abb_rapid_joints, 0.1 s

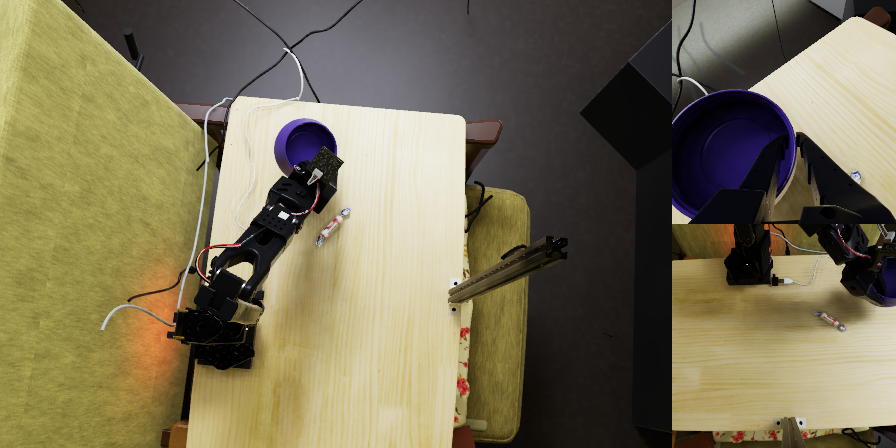R joints -67 -6 44 1 80, 258 -101 70, 70 -31 -64, -51 -85 -15, 5. Camera -33 -149 1069, 19 2 -98, 9 -100 0
MoveAbsJ [-67.1,-5.9,43.9,0.7,79.8], vmax, fine, tool0;
g_MoveTo 5.0;

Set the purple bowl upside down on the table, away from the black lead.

MoveAbsJ [-60.2,-16.1,47.3,6.4,60.0], vmax, fine, tool0;
g_MoveTo 0.0;
